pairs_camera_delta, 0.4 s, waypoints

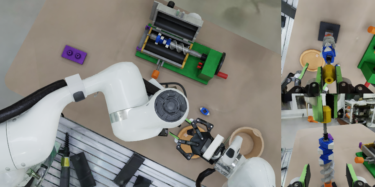R 121 108 1114, -79 -57 24, 60 -80 10, 60. L 67 63 1041, 1 11 99, 6 -99 11, 23. Camera 1325, 0 -11 -99

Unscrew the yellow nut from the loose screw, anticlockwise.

R: position x=+0 y=+0 z=+0 | L: position x=+0 y=-1 z=-13 rotation rx=-0.2 ry=-0.3 rz=+0.0 grip=-23
